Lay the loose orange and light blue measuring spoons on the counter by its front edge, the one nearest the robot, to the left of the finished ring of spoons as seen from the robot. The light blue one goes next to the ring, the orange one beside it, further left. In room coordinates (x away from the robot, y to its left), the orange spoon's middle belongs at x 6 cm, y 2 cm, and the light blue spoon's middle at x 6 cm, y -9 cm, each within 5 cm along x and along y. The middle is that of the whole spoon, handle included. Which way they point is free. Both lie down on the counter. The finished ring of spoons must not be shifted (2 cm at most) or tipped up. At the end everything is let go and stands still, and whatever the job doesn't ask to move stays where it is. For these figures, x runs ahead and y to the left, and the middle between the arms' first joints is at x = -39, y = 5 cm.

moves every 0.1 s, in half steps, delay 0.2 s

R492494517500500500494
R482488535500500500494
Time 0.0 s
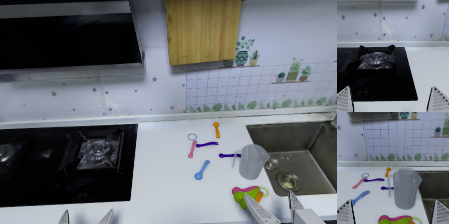C540 R570657341496535594600500504119e557610179 L439661332495539592600502504119e445604170

R467478571500500500483
R459474595499498498487
R459470617499498498480
R460474626497500499487
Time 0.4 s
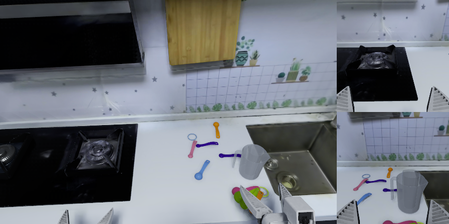C540 R565656351496538593600501504098e558625191 L439661332495539592600502504119e445604170

R466482631494500499479
R472490634492500498487
R481500633487500499479
R485510631490500499487
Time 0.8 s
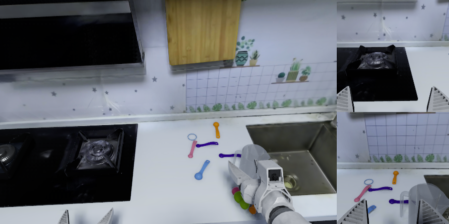C540 R558657372495543590600501505073e557648219 L439661332495539592600502504119e445604170

R491500582497500499494
R496494531e550508549
R498494504494500499500e594508546
R513516549482502495487e621494625
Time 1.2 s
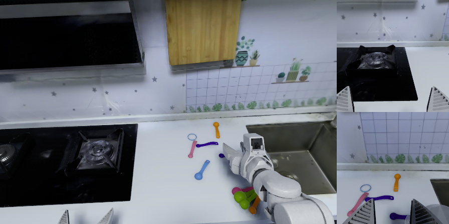C540 R555659391495548587600501505055e556655250 L439661332495539592600502504119e445604170

R513534594472500494487e612474682
R523554628462502493493e599448724
R536562648455502493500e582420742
R545562654451504491500e550398741
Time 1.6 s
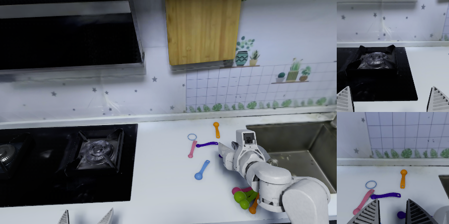C540 R551665398493557582600502507040e568653268 L439661332495539592600502504119e445604170

R555550648454506491500e535376717
R541528609465504494500e522390657
R535510577476504496500e516410606
R520492542492504498500
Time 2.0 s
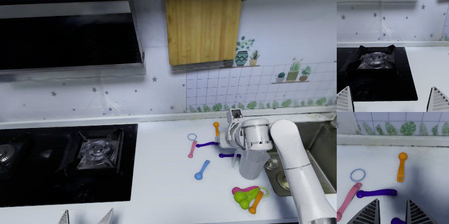C540 R554679418495578563600500508040e576641297 L439661332495539592600502504119e445604170

R507488519
R499494506
hold
hold
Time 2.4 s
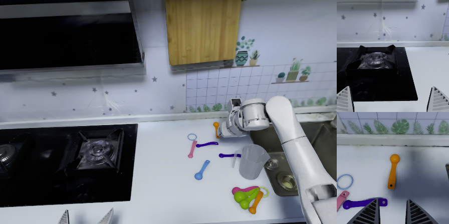C540 R558680425497582557600499506040e577632309 L439661332495539592600502504119e445604170

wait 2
R499506513
R498514523
R501526549
R500538571e511458536
R502538577e503452538
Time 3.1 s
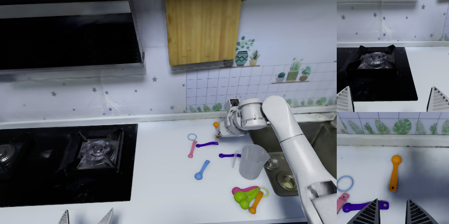C540 R556683429497582557600500506040e577630310 L439661332495539592600502504119e445604170

R516528580
R508520557
R498512534
R496504517
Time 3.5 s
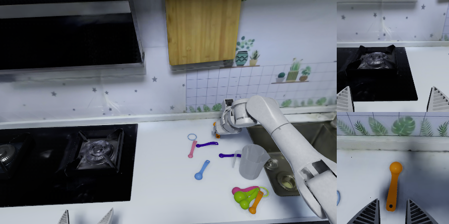C540 R557693443497582557600499506040e576622317 L439661332495539592600502504119e445604170

R497500507
hold
hold
hold
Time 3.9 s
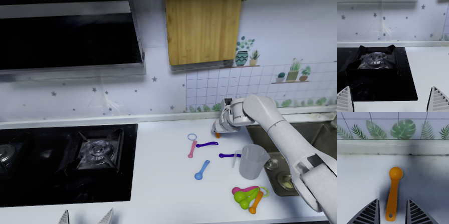C540 R556693445497582557600500505040e574620319 L439661332495539592600502504119e445604170

R498500511
R497502521
R496506527
R496510527
R497512518
R497510509
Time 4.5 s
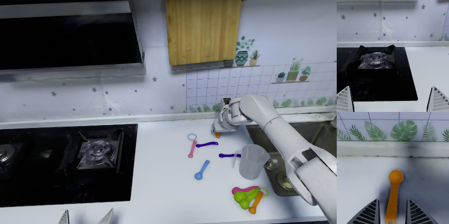C540 R556695448497582557600499506040e571617321 L439661332495539592600502504119e445604170

R498510501
R498512497
R500512496
R500514493
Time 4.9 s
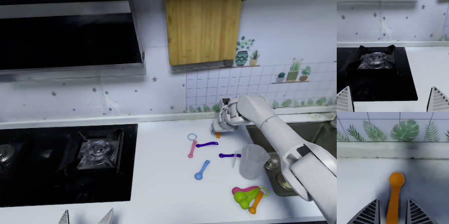C540 R556697450497582558600500505040e569616322 L439661332495539592600502504119e445604170

R500510493
R503510493
R504506495500500500485
R503504498500500500485
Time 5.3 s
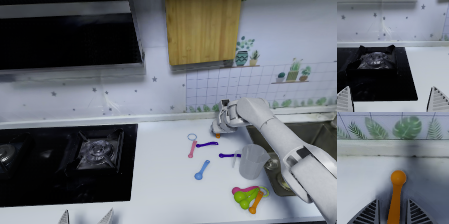C540 R555698449497582558600500506040e569617321 L439661332495539592600502504119e445604170

R503504498500502500467
R503504498498502501477
R501504497498500501487
R498502497500500500487
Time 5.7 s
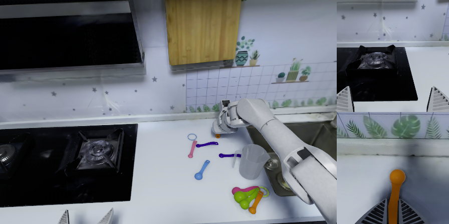C540 R556699449497581558600499506014e570617321 L439661332495539592600502504119e445604170

R498502497500500500487
R500504496
hold
hold
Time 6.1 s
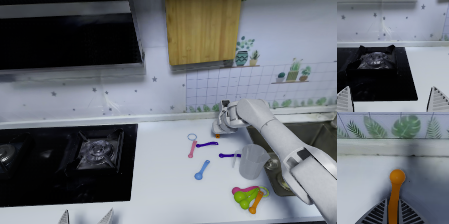C540 R556699449497581558600499506014e570618321 L439661332495539592600502504119e445604170

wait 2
R501488497
R500474496
R495446489
R489426479
R486444471
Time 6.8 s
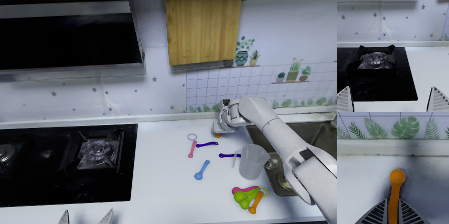C540 R555695448497582557600500505014e571618320 L439661332495539592600502504119e445604170

R486468466
R493490478
R498498494
hold
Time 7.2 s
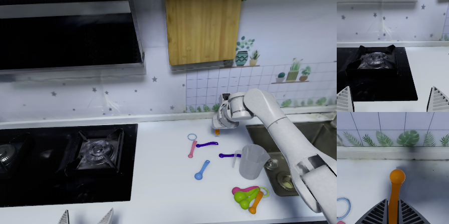C540 R553686442497582558600500505014e574621318 L439661332495539592600502504119e445604170

R499496503
R499496503
R499496503
hold
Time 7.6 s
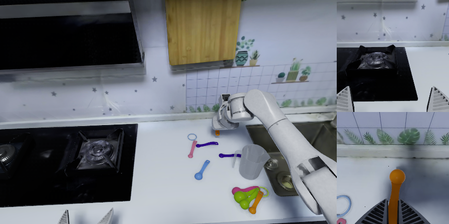C540 R553686442497582557600500506014e575622317 L439661332495539592600502504119e445604170

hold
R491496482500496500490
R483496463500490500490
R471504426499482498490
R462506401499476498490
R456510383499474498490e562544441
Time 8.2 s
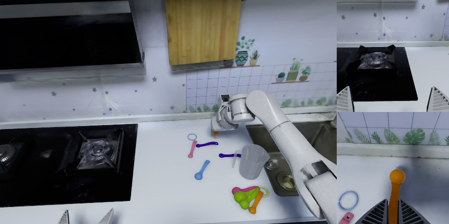C540 R549684437494581558599500510014e577624315 L439661332495539592600502504119e445604170

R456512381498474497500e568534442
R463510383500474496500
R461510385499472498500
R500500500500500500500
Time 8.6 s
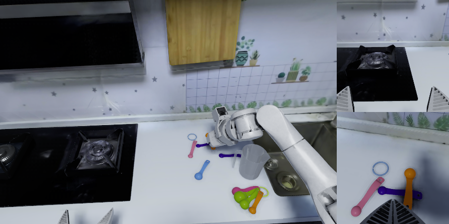C540 R539683416483581556596500528000e587632305 L439661332495539592600502504119e445604170

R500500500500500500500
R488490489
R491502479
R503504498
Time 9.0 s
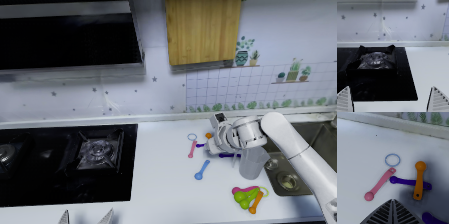C540 R536683409480581555594500534000e590634301 L439661332495539592600502504119e445604170

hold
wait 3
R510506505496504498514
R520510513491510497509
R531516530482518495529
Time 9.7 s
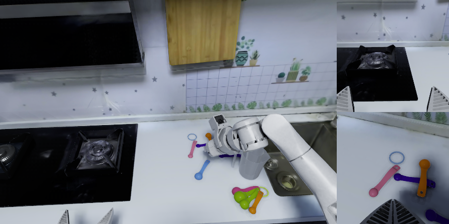C540 R536683407480581554594500534001e591634301 L439661332495539592600502504119e445604170

R539522542478526492521e484442567
R536522548477528494523e493424574
R552510566481532493513
R534502557491520497508
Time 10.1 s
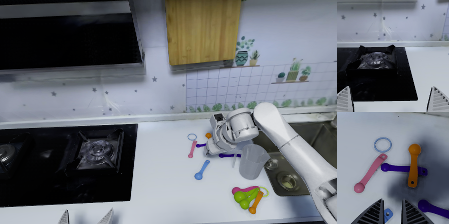C540 R542691410490590543597500522030e586628309 L439661332495539592600502504119e445604170

R504506536496508500500
R496506517
R495498508e508488505
R497498502e514492500
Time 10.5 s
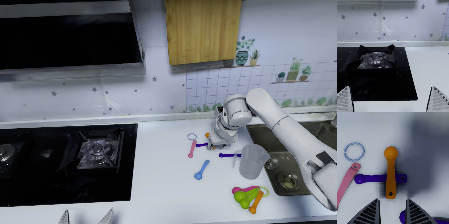C540 R548694419497593537600499510039e582619318 L439661332495539592600502504119e445604170

R503492508
R498494504
R495498503
R497498502
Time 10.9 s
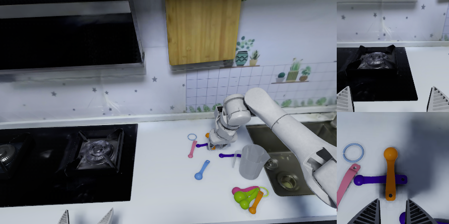C540 R548694419498593537600499510039e582617319 L439661332495539592600502504119e445604170

hold
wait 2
R497502509
R494504520
R496508527
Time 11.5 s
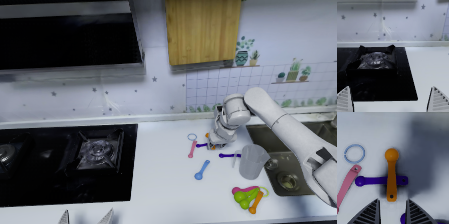C540 R548694419497593537600499510039e582617319 L439661332495539592600502504119e445604170

R495510525e493480514
R498512516e503486508
R501504513
R505508504
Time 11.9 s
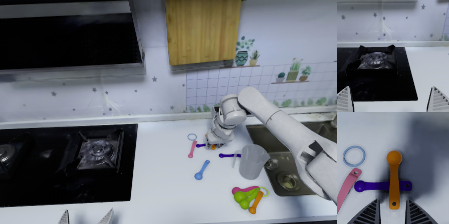C540 R546697423497593537599499511039e579614321 L439661332495539592600502504119e445604170

R506514498
R507514496
R507514493
R507510496
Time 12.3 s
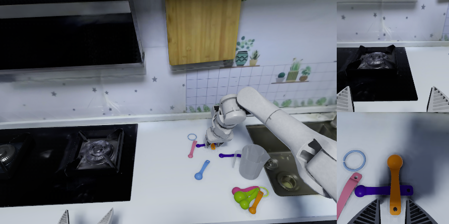C540 R546697424497593537600500510039e579614322 L439661332495539592600502504119e445604170

R507510496e515498497
R505508497500500500485e516496499
R505494504503500501485
R502496503502500499468
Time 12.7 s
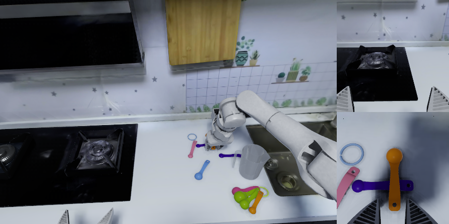C540 R546700423497593537599499510036e581614321 L439661332495539592600502504119e445604170

R502502499500500500478
R502504499500500500485
R502502499500500500485
R502502499500500500485
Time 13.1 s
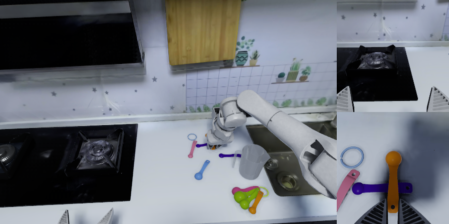C540 R547699423497593538599499510016e582614321 L439661332495539592600502504119e445604170

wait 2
R502488499
R501474497
R494446487
R489422476
R489438469
R492468465e551474494
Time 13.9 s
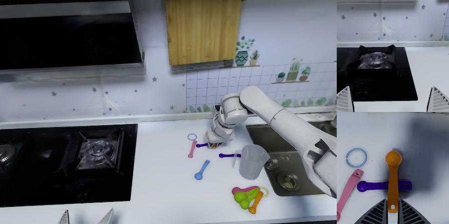C540 R546692421497593538600500510016e584613321 L439661332495539592600502504119e445604170

R496488479e539474498
R508474512
R500484512
R497490507
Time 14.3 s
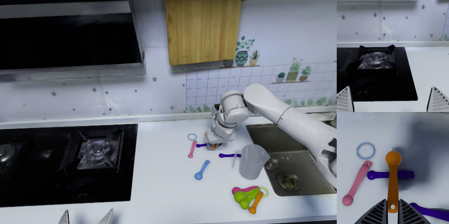C540 R545687415497593537599499510016e591610319 L439661332495539592600502504119e445604170

R498492504
R498492504
R498494504
R498496504
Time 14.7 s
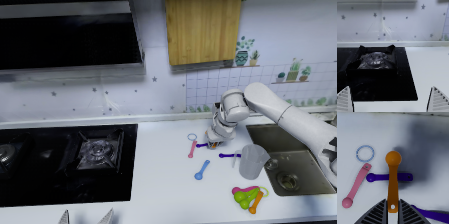C540 R545686416497593537599499510016e591610320 L439661332495539592600502504119e445604170

hold
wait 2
R493498485500492500490
R488498470500484500490
R483500440502468499490
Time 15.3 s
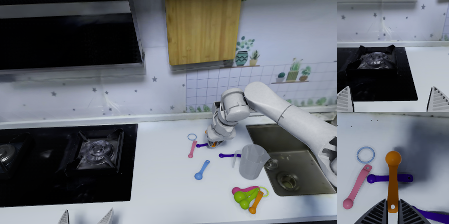C540 R544686416496593538599499511016e592610319 L439661332495539592600502504119e445604170

R479504419502458499490e570486469
R478506407502452499490e574480464
R484496413504452500490
R482500409504452500490
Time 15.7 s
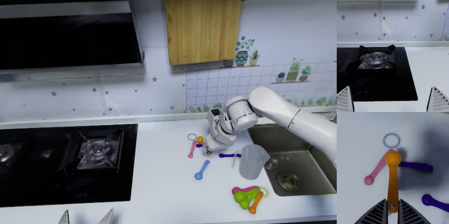C540 R536685401484592537592501538016e602609314 L439661332495539592600502504119e445604170

R479510401502452499490
R476516399502452499490
R476518399500450500490
R477524401500452500490e538486466
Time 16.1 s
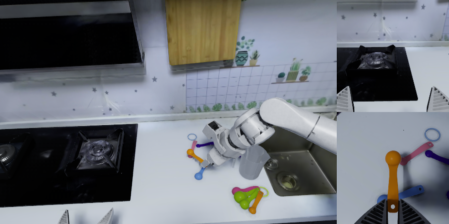C540 R531684386473590533577499564016e611607308 L439661332495539592600502504119e445604170

R476526404500452500490e538484466
R478526421501466502490
R481530434501482502490
R488542448500494500490
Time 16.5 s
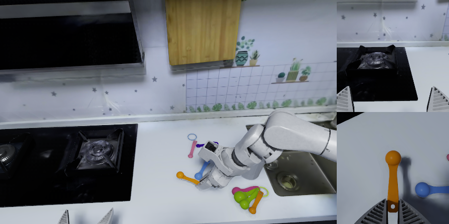C540 R523688366462590522549499587016e617606302 L439661332495539592600502504119e445604170

R494546461
R498542475
R501536483
R502528492
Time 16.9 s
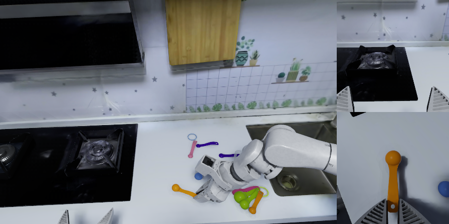C540 R521694359461589522547499588016e619608299 L439661332495539592600502504119e445604170

R503524493
R504518495499500498505
R504512495
R502508496499500498521e502492503
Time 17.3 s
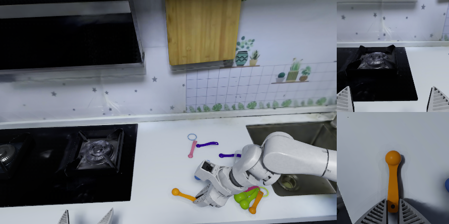C540 R521698358461589522547499588016e619609297 L439661332495539592600502504119e445604170

R504508495499498498521e504490502
R502498506502500499515
R503502501
R502504496
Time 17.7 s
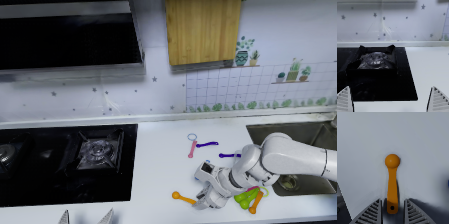C540 R521699358461590521546499589033e619609298 L439661332495539592600502504119e445604170

R501504494
R502504496
R501502497
hold
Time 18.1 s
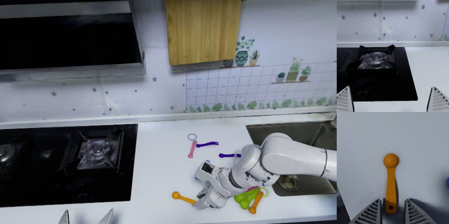C540 R521699358462590521547499588035e619609298 L439661332495539592600502504119e445604170

hold
R499476503
R500454504
R507438526505516504500
R512434537508534509500
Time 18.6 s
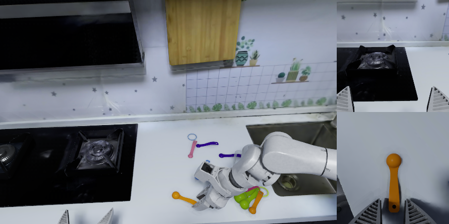C540 R521697357461590520547500588035e619608298 L439661332495539592600502504119e445604170

R517448549510546512500
R521466551510550512500
R522482557512550511505
R521488558512550511505
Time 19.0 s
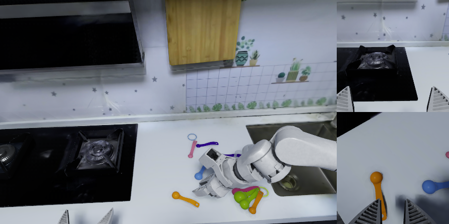C540 R523685365462586535567499574035e622605295 L439661332495539592600502504119e445604170

R518498557513552509505
R518504557513552509500e480550491
R511514550513550509505
R510524546513550509500
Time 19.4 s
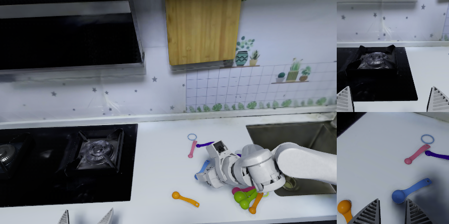C540 R529681380476578558591498541039e623609292 L439661332495539592600502504119e445604170

R515530550512544511505
R511486562518536503500e445284669
R510470579524542497500e362248725
R531476592530554490500e282254738
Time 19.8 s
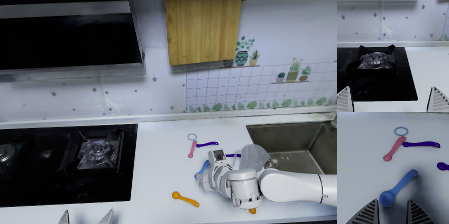C540 R531691382486576563598503518044e618609297 L439661332495539592600502504119e445604170

R584482627537570481500e237296709
R620476642544568472500e253344656
R623460647548560471500e279394604
R592448621543540477500e344434557
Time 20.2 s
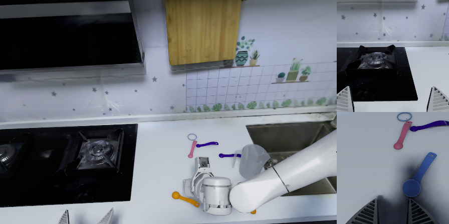C540 R521699380494578562600508499044e601593320 L439661332495539592600502504119e445604170

R527452571527514490500e421470522
R485478521509500499500
R494496502
hold
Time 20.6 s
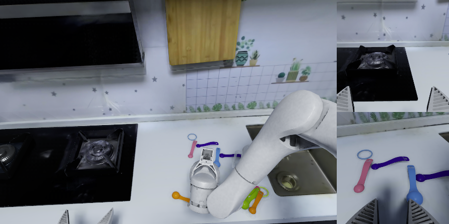C540 R535693396518564575597499477044e577581331 L439661332495539592600502504119e445604170

hold
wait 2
R509488503498504501500
R519476507497510502500
R544482512491524504506
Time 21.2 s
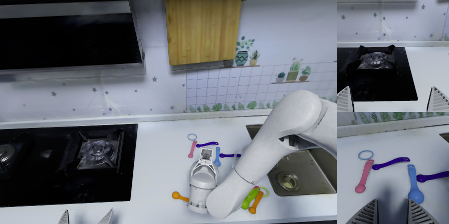C540 R536692396519564574597499476044e577580331 L439661332495539592600502504119e445604170

R566494517486536504506e513482499
R554510518491530504500e498492501
R520516516498516504500
R502514506499506503500
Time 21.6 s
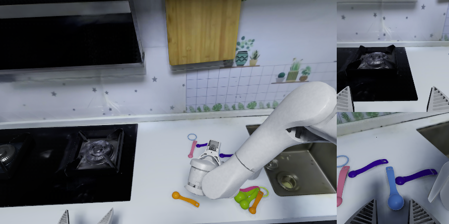C540 R546691398530570565591499459048e579578331 L439661332495539592600502504119e445604170

R496512498
R493506497
R493504497
R493504497
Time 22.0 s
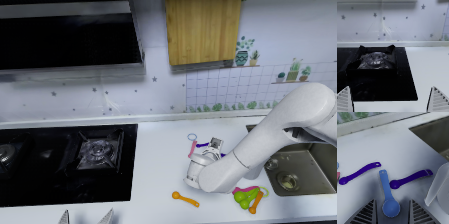C540 R548692399533570563589500454049e578579331 L439661332495539592600502504119e445604170

R493504497
R496504498
hold
hold
